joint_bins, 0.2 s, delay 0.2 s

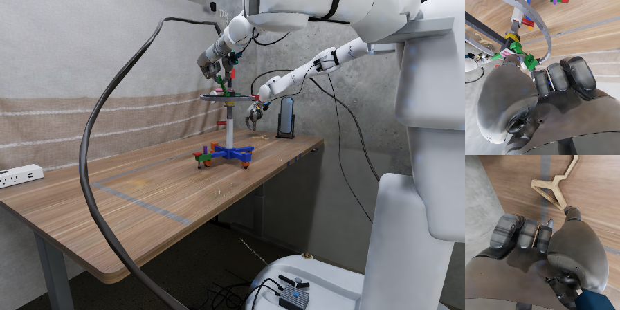R joints 25 -49 -108 -63 5 -34 21, 691 -486 63, -16 -21 -97, -79 61 0, 37, tips -52 -139 234, -48 -184 234, -20 -142 134, 1 -143 131, 21 -149 123. L joints -11 77 61 -145 -31 53 -3, 540 86 338, 10 -44 -89, 98 19 2, 7, tips -60 156 215, -60 172 216, -32 149 122, -11 151 120, 9 157 112. Camera -16 916 329, 50 -82 -27, -85 -52 0

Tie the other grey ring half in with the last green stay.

128 128 128 128 128 128 128 107 128 128 128 128 128 128 128 128 128 128 128 128 128 128 128 137 137 127 130 119 108 141 0 128 128 128 128 128 128 128 128 128 128 128 128 128 128 128
